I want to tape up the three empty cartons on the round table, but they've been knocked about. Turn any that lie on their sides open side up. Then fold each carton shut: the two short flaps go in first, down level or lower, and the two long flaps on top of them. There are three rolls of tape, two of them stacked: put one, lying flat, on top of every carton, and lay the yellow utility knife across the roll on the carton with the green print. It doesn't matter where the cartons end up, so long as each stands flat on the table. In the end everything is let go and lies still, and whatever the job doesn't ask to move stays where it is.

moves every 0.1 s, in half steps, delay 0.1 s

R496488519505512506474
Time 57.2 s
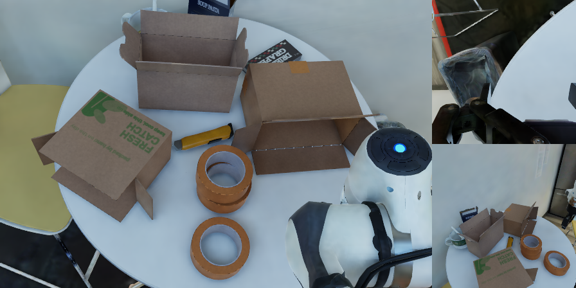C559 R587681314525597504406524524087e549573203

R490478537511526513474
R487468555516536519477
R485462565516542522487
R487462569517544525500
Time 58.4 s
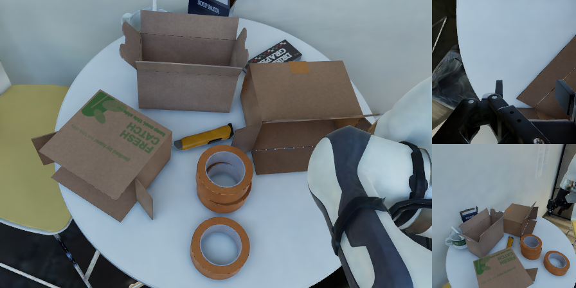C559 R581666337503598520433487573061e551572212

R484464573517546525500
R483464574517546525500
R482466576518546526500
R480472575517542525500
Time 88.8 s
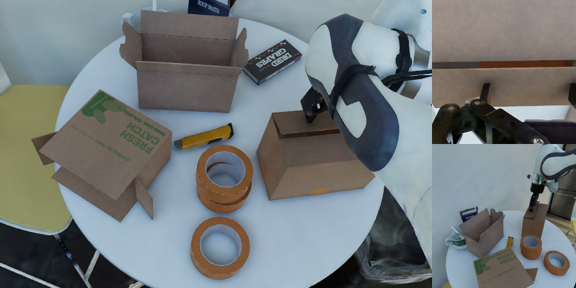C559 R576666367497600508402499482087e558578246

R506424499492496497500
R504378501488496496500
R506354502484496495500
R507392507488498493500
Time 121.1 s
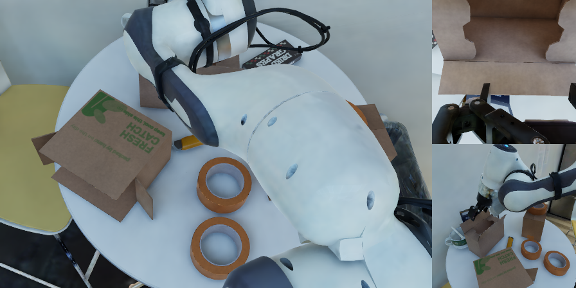C559 R503655414498586550400500497087e541592268

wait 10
R505500534502502501500
R511498563504502501500
R512498565
R516500581506502499500
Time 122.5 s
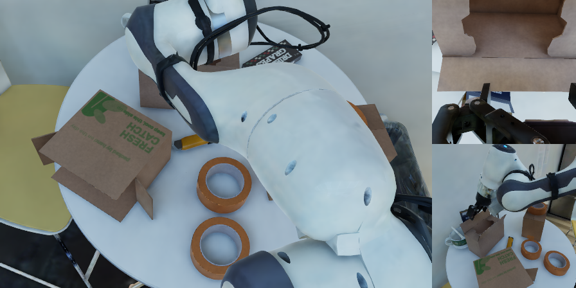C559 R504655417498586551400499497087e541594271

R517500592506502499500
R515498578
R512522565
R510544551501502496500
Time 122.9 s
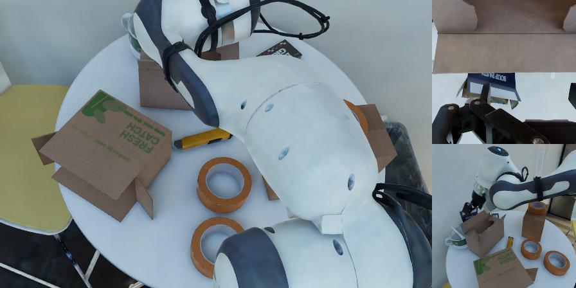C559 R506655428497584555400498498087e541602278

R507542525498502496500
R504534501496502495500
R504512478496500495500
R503498462496500495500
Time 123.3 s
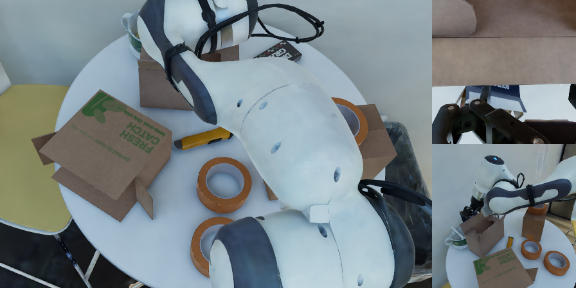C559 R507662431497585553400497499087e540607282

R502494442496500495500
R503492428
R506500418
R509512413
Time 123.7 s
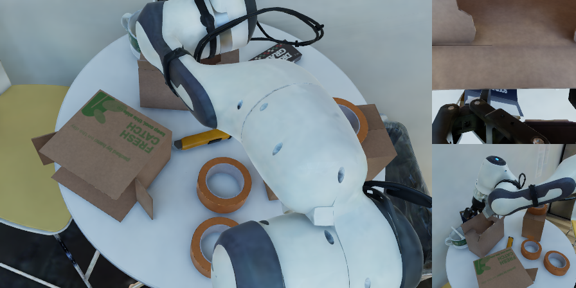C559 R506662427497585553400498498087e541603279

R513526418497504498500
R517536426498504496500
R520542438498506496500
R520542448498506496500
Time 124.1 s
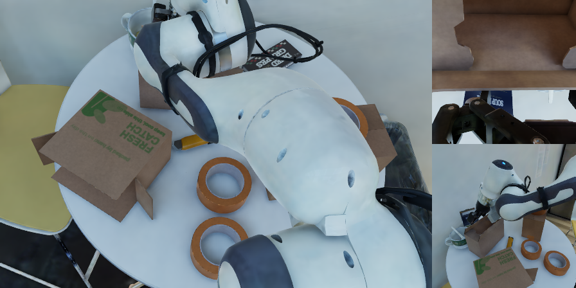C559 R505666420496585552400497497087e541597274

R519534457499506494500
R518526466499504494500
R517466463501504496500
R516412457501504496500
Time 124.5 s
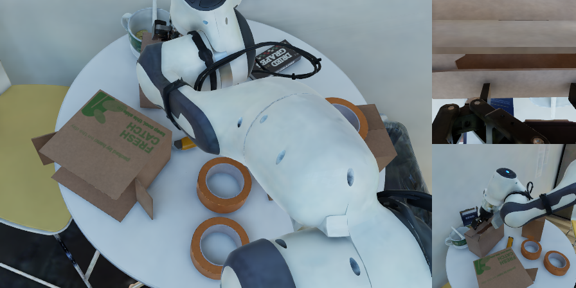C559 R505672416496586552400497497087e542595272

R515382432504504495500
R515370407504504495500
R513412381504504495500
R514456365505506496500
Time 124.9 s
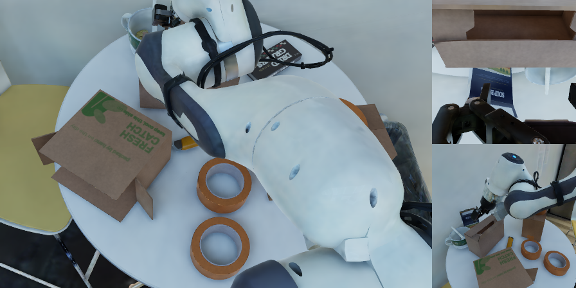C559 R506657413496583556400498497087e543589265

R516494363507506498500
R515508387508504496500
R516510400508504496500
R516506413508504496500
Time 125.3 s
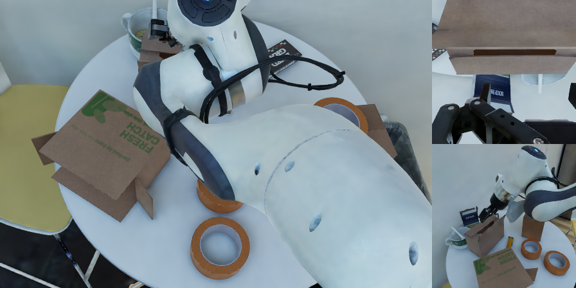C559 R505654397497581559400498497087e544580251

R515500422508504496500
R515498432507504498500
R514494441507504498500
R515494449507504498500
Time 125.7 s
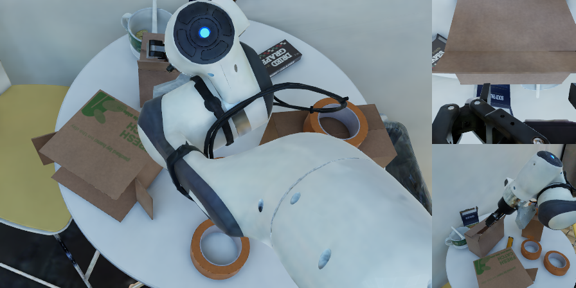C559 R506655390497579561400498498087e545578245

R513494455507504498500
R512494459505504496500
R511494461504504498500
R511492461504502498500
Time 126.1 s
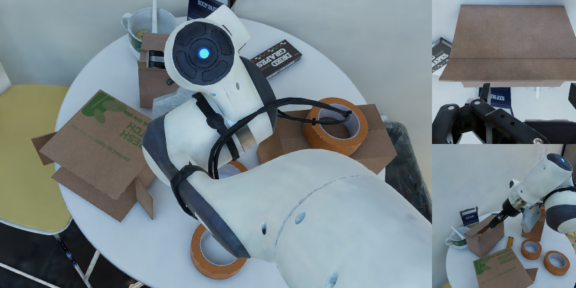C559 R506655386498578563400499498087e545576241

R509492467
R510492473
R510492480
R510490483
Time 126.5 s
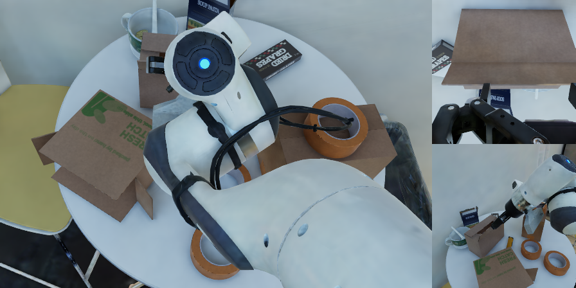C559 R506655384497577563400499497087e546575239

R509490484
R508492486
R505494489
R502498494
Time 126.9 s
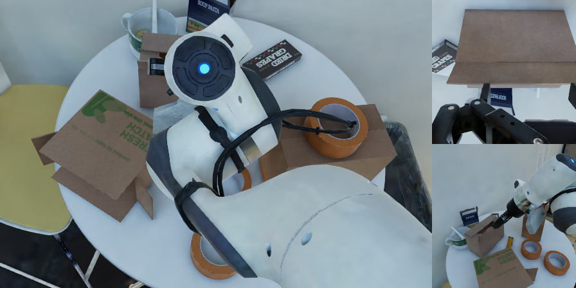C559 R507654382499577564400499498087e546575237

hold
hold
hold
hold
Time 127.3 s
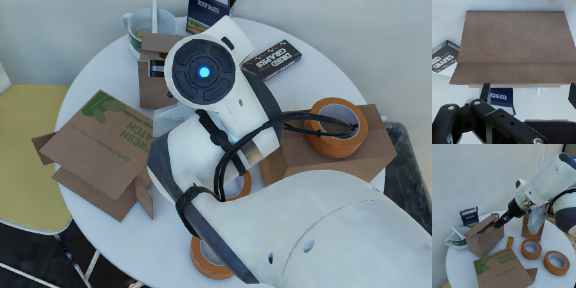C559 R507654381499577564400500499087e546575236

hold
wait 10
R499498504
R499498504
hold
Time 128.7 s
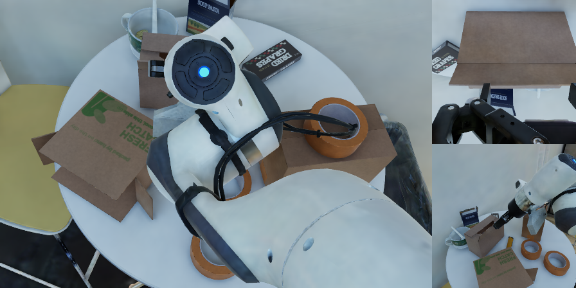C559 R507654381499577564400500499087e546575236

hold
hold
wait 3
R500520517503500500500
R499536532
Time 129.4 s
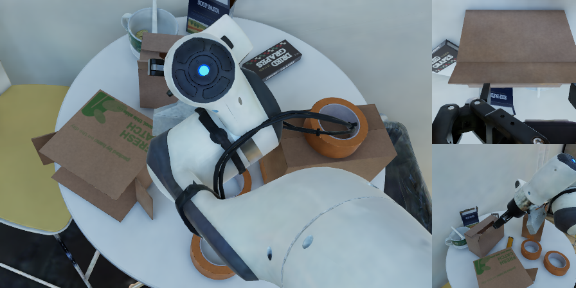C559 R507654382499577564400500499087e546575238

R499546542
R499540542505500504500
R499524546505500504500
R498508543505500504500
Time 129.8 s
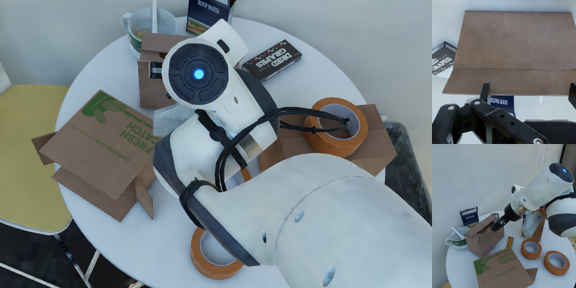C559 R508660386500576564400501499087e545577242

R496498539
R497492535
R499494532
R500494527
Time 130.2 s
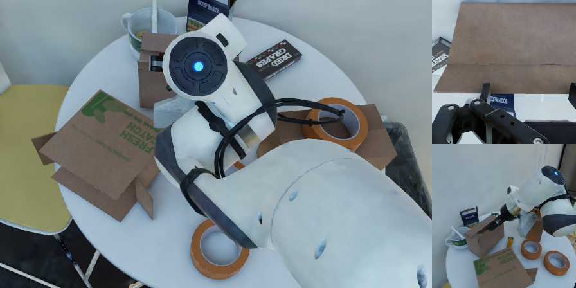C559 R507661391500576565400501499087e545578247

R501496526
R502496524
R504498522
R503500517
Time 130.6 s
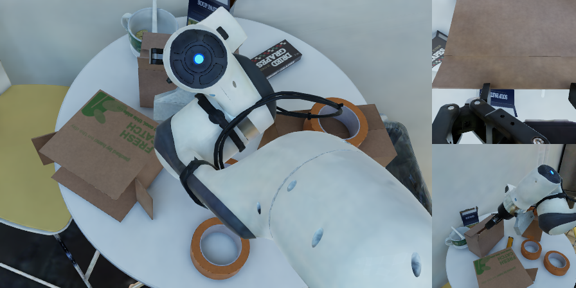C559 R507660394499575566400500499087e545579249

R503502510
R502502504
R503504502
R502504501
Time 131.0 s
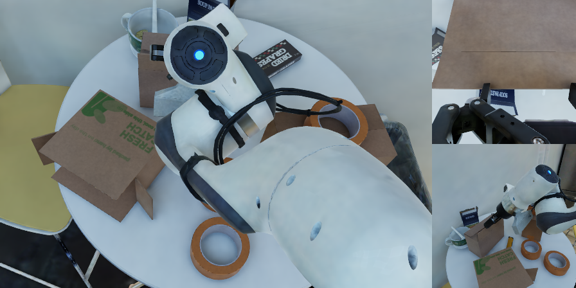C559 R507660396499575567400500499087e545580250

R503504500
hold
hold
hold
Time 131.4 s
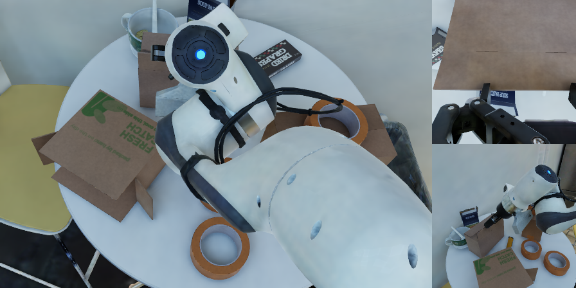C559 R507660396499575566400500499087e545580250

hold
hold
hold
hold
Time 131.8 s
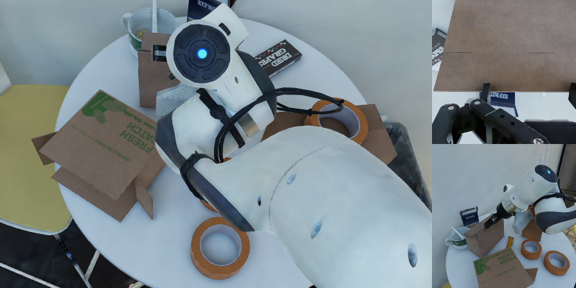C559 R507660396499575566400500499087e545580250

hold
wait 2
R500502517
R500506537
R500516552
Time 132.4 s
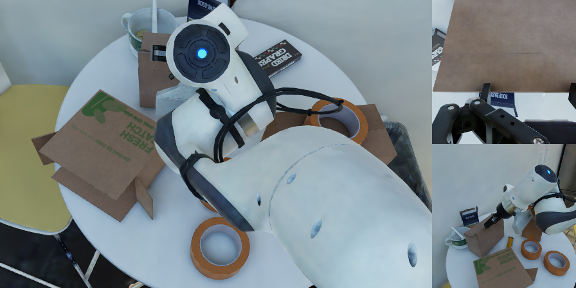C559 R507660396499575566400500499087e545580251

R499528563
R498538560
R496544556
R496544546
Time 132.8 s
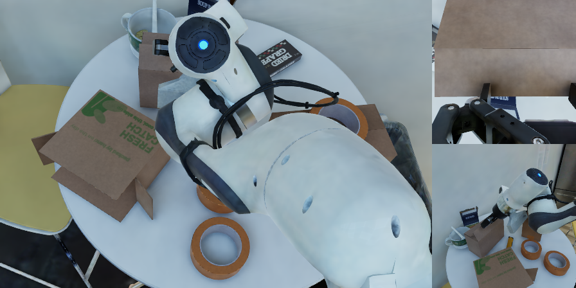C559 R507664403499576566400499499087e544583257

R496542539
R499534529
R499526522
R499476504491500499500
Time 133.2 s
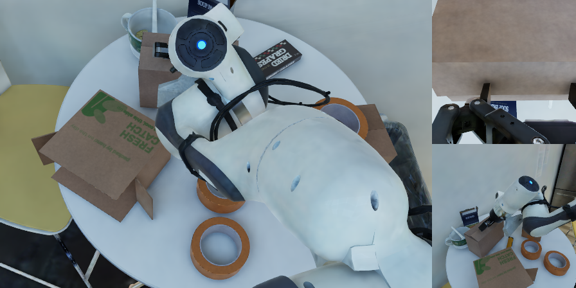C559 R507671406498577564400499499087e544587262

R499428487480500497500
R498386472468500496500
R501362458462498497500
R501394464472498497500
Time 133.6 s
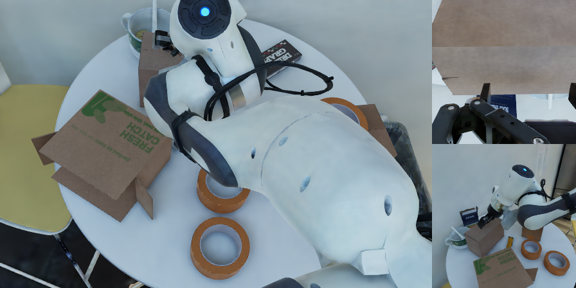C559 R507663405498583555400498499087e545586262

R503436475484498498500
R505482489492500497500
R506506495
R507508498
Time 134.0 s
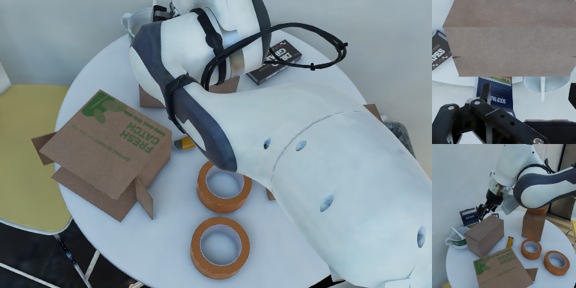C559 R506652402498588548400498498087e545584258

R506504499
R506500499
R504498501
R503498502
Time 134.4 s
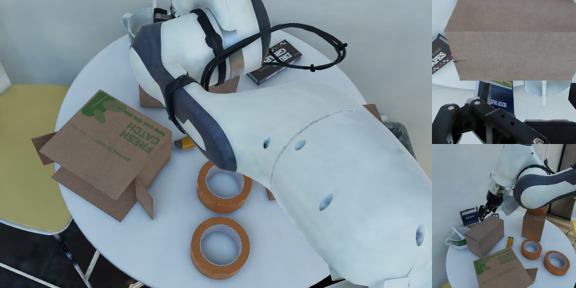C559 R507653401498588547400499499087e545584258

R503496502
R503498502
hold
hold
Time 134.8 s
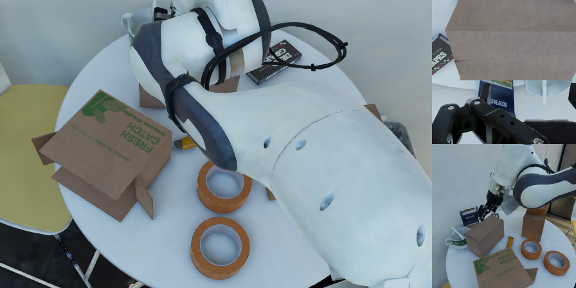C559 R507653401498588547400499499087e545584258

hold
R507492473500500500468
R513486445498498499468
R515480422498498499471
R518494397496498499481
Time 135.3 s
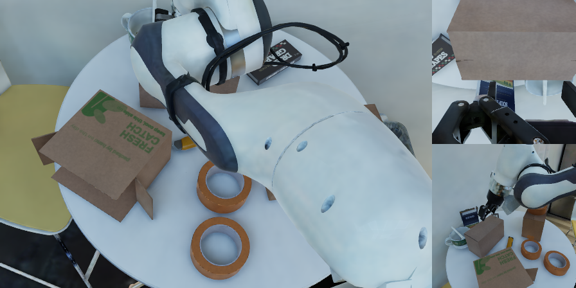C559 R508652400499588547400500498070e545583257

R519512383494496501490
R517526381494496501500
R518544387
R516554396499496502500
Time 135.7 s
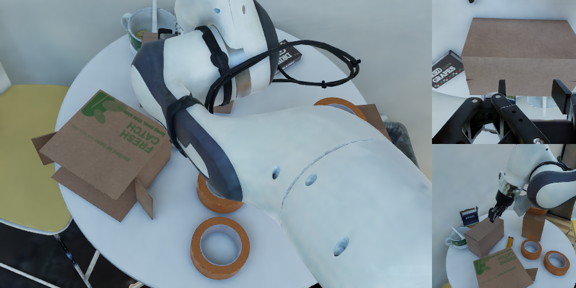C559 R510654387500590543400501497055e546578247

R515560402
R515562405499496504500
R515562405
R517558409
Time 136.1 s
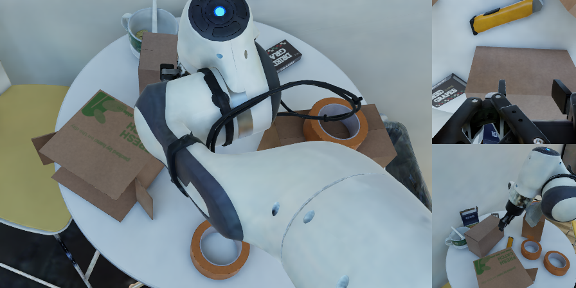C559 R512663377499591541400501495055e546576240

R518556407502498504500
R518556407
R517552409502498504500
R519554410
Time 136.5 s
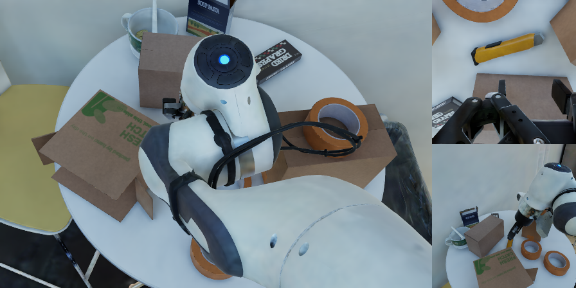C559 R513673366498592539400501494055e546574235

R519552410503498502500
R518548414503498502500
R514532433
R512524442
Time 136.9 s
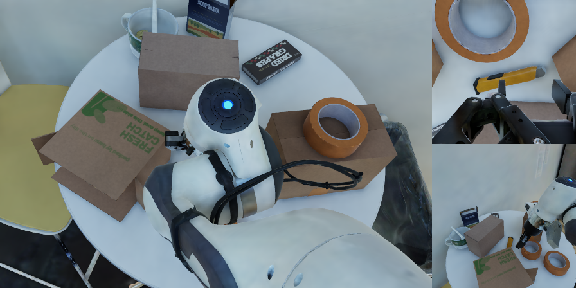C559 R515682356498593537400501493055e546573231

R509518450505500504500
R508516451
R507514456505498504500
R507510460
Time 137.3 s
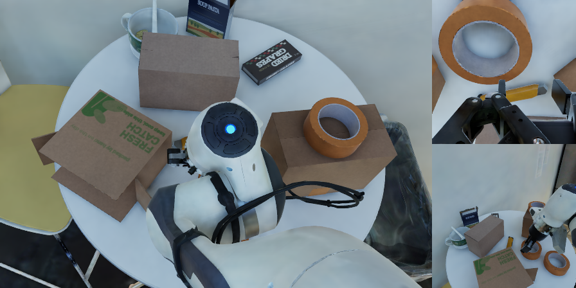C559 R517687350498593536400501492055e546573228

R505506466
R504504468
R502504470505500504500
R502504470
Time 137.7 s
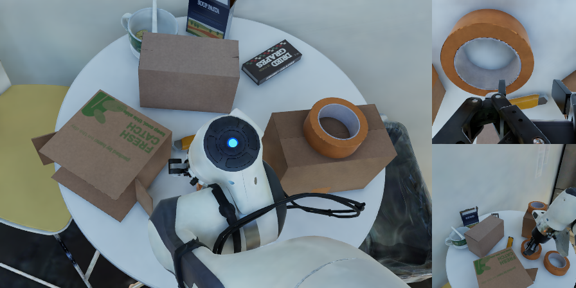C559 R517690347498593536400501491055e546573227

R503502472
R500496476505500504500
R500492480505502504500
R499490484506502505500
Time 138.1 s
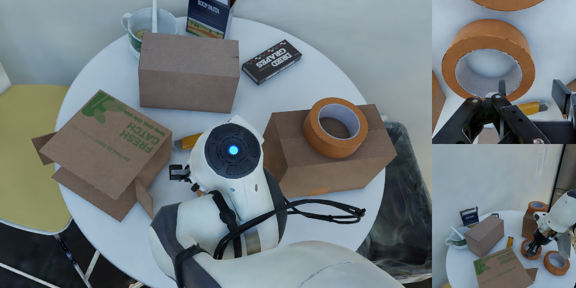C559 R518691345498594535400501491055e546573227

R499490484506502505500
R499490484505502504500
R499490484505500504500
R499490487
R500492490
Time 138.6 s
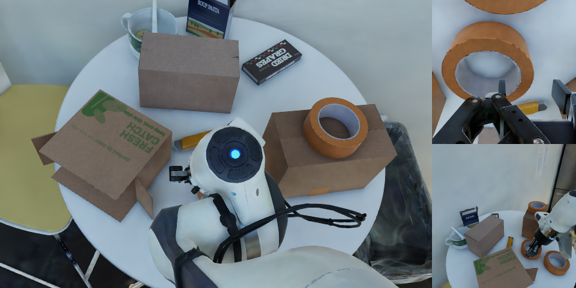C559 R517691344497593537400500491055e546573225

R502496494
hold
hold
R499502504
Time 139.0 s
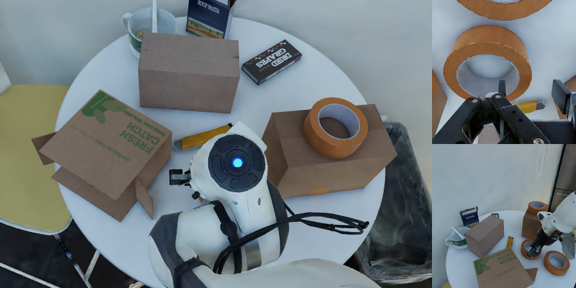C559 R518690343496593538400500491055e546572223

R499502504
R498502503
R498502503
R498502503
R498502503
R499502504
R499502504
R499502504
R498502503
R498502503
R498502503
R498502503
hold
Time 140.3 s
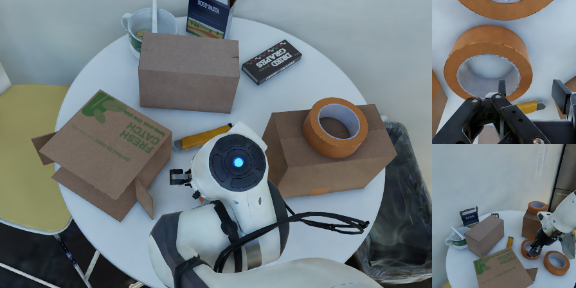C559 R518690343496593537400499491055e546572223

hold
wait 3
R500514503
R501530506
R500544510
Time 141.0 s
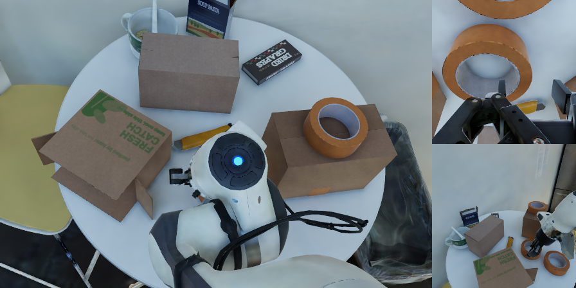C559 R517691343496593537400499491055e546573225

R502552511
R505550511
R505542511
R503526510503504500460
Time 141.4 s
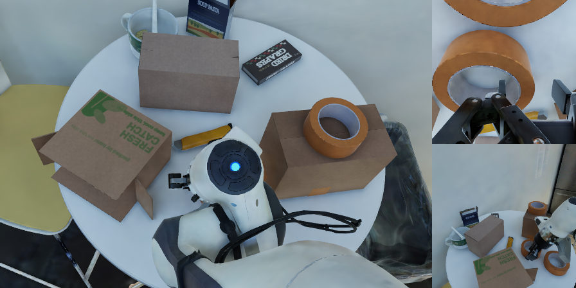C559 R517698344495593537401499490055e546573230

R501512508503504500460
R501502506503504500460
R500498503501504498460
R502498501501504498465
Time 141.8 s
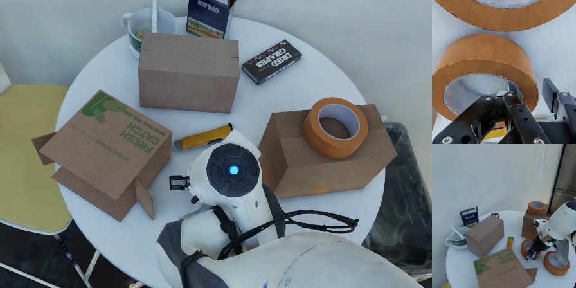C559 R517700345495593537400499490030e546574233

R503500500501504498475
R503500500501502498479
R503500500500502500479
R503500500500500500479
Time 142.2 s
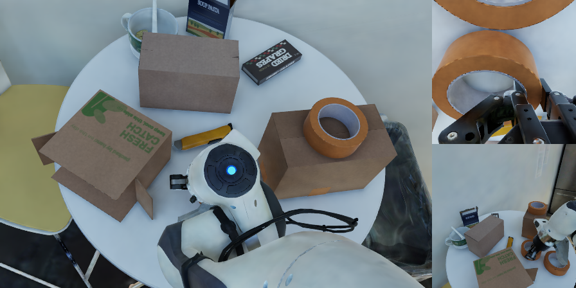C559 R517700345496593538400499491021e546574234

hold
hold
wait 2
R499462502
R498424506
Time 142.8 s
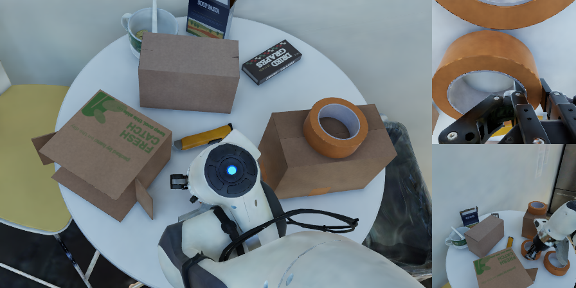C559 R517700345496593538400499492021e546574233

R495386511
R490358510
R484344515
R479344522
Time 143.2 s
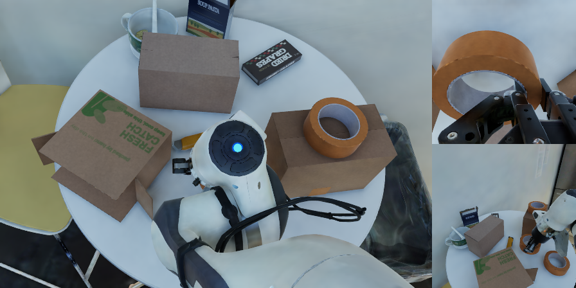C559 R517685350497592538400500493021e546573227

R475350534
R474356543
R478398531
R483440517495496504490
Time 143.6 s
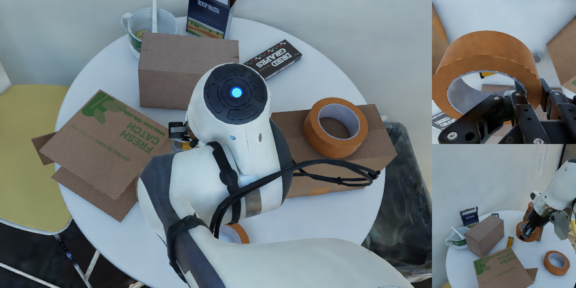C559 R515666355498592540400501493021e545572221

R487474501495496504490
R489492495495496504490
R489496495495496504490
R489494495495496504490
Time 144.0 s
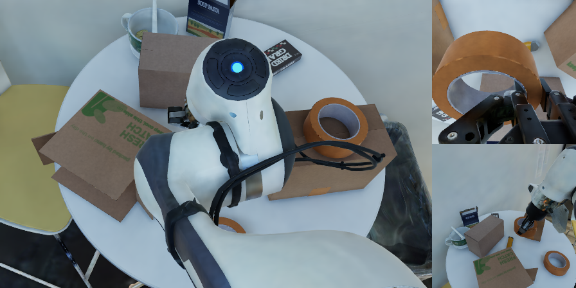C559 R515662357498592540400501493021e545572221

R491494496496496502490
R493494500
R497496500
hold
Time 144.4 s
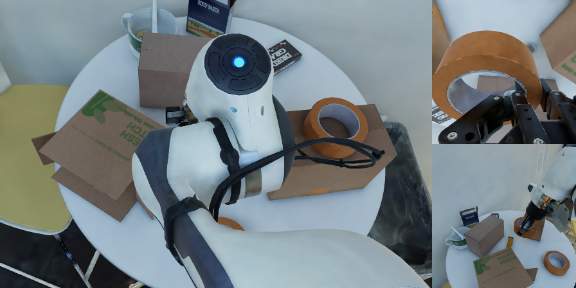C559 R514661356497593538400500492021e546572221

hold
hold
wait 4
R489498529
R480496557
